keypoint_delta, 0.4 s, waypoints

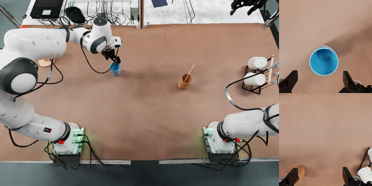R 539 568 673, 0 100 8, 100 0 -1, 89. L -207 880 576, 0 100 -3, 84 -2 -54, 89. Camera 1038, -1 93 36, 100 1 0

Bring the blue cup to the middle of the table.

L508572499498503505497499503
